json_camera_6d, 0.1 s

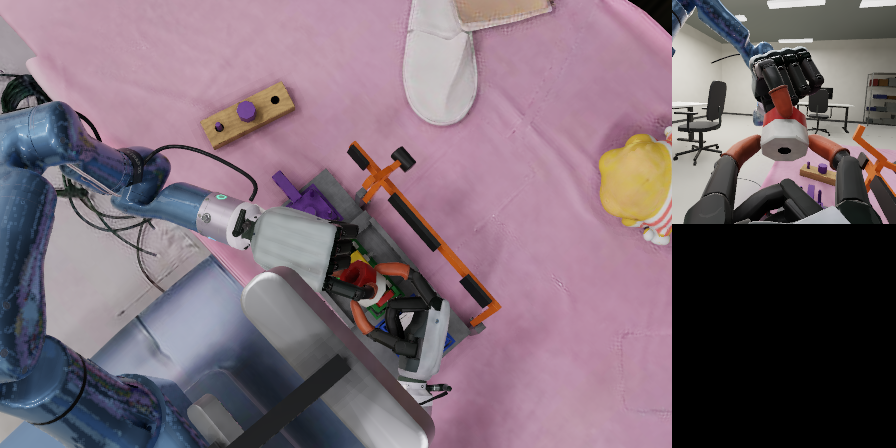R 40 80 1162, -81 -57 -10, 57 -82 9, 44, tips 29 98 121, 23 134 140, 4 69 73, -14 77 68, -33 79 67. L 26 67 1150, 76 29 59, 52 28 -81, 43, tips -17 90 123, -3 128 151, 7 71 81, 25 77 72, 45 80 77. Camera 1374, 0 -15 -99
{"right": {"position": [0.040, 0.080, 1.162], "rotation": [0.131, -0.014, -0.991, 0.568, -0.818, 0.087], "gripper": 0.044, "thumb": [0.029, 0.098, 0.121], "index": [0.023, 0.134, 0.140], "middle": [0.004, 0.069, 0.073], "ring": [-0.014, 0.077, 0.068], "little": [-0.033, 0.079, 0.067]}, "left": {"position": [0.026, 0.067, 1.150], "rotation": [0.400, -0.914, -0.062, 0.518, 0.281, -0.808], "gripper": 0.043, "thumb": [-0.017, 0.090, 0.123], "index": [-0.003, 0.128, 0.151], "middle": [0.007, 0.071, 0.081], "ring": [0.025, 0.077, 0.072], "little": [0.045, 0.080, 0.077]}}

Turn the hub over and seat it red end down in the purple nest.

{"right": {"position": [0.040, 0.080, 1.162], "rotation": [0.130, -0.014, -0.991, 0.567, -0.819, 0.085], "gripper": 0.000, "thumb": [0.029, 0.098, 0.121], "index": [0.023, 0.134, 0.140], "middle": [0.004, 0.069, 0.073], "ring": [-0.014, 0.077, 0.067], "little": [-0.033, 0.079, 0.067]}, "left": {"position": [0.026, 0.067, 1.150], "rotation": [0.401, -0.914, -0.062, 0.518, 0.282, -0.808], "gripper": 0.051, "thumb": [-0.017, 0.090, 0.123], "index": [-0.003, 0.128, 0.151], "middle": [0.007, 0.071, 0.081], "ring": [0.025, 0.077, 0.072], "little": [0.045, 0.080, 0.077]}}
